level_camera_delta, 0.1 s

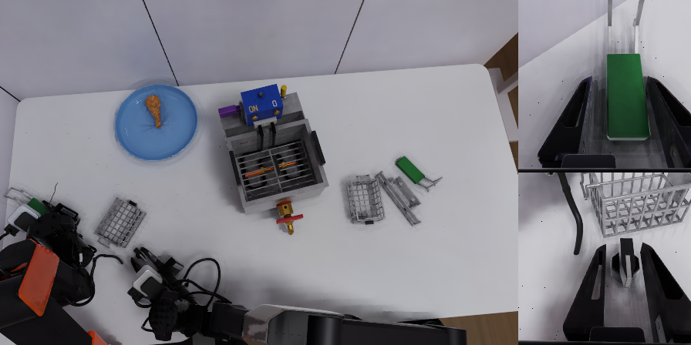R -257 808 38, -70 25 66, 69 0 73, 26. L -503 827 138, -73 42 54, 60 1 80, 43. Camera 837, 0 96 27, 100 0 0

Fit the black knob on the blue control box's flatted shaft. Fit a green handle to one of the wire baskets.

R499501503500501500496 L498501503501500500495
